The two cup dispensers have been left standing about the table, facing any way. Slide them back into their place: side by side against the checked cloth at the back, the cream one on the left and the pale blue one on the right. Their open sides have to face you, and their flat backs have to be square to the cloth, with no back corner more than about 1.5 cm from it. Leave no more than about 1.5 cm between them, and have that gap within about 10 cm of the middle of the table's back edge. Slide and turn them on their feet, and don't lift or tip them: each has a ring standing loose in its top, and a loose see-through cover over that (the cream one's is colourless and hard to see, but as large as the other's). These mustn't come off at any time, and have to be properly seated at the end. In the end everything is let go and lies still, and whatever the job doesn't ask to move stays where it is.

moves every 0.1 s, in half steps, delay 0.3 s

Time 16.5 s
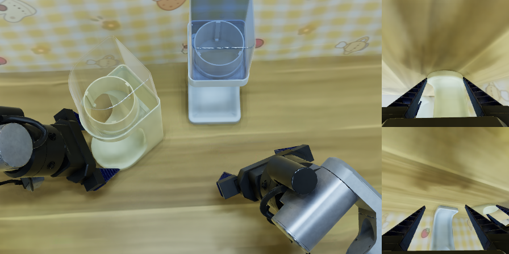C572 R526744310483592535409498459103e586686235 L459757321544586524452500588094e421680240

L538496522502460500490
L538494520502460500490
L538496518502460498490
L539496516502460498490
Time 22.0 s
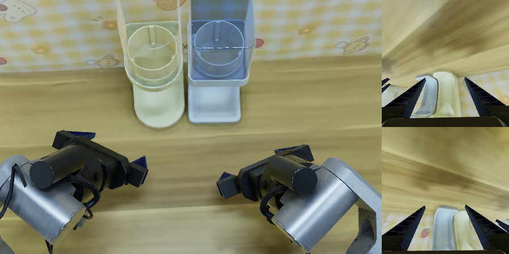C572 R526744310483592535409498459103e586686235 L466741317524587544410503543102e410682229

hold
hold
hold
hold
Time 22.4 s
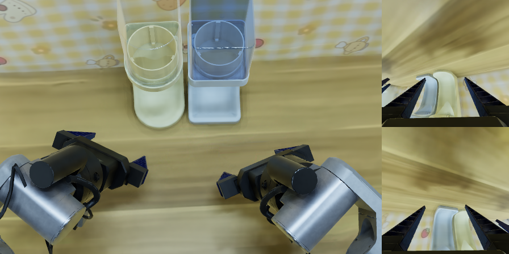C572 R526744310483592535409498459103e586686235 L466741317524587544410503543102e410682229

hold
hold
hold
hold
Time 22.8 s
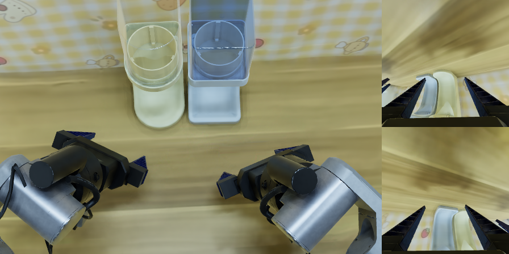C572 R526744310483592535409498459103e586686235 L465741317524586544410503543102e410682229

done
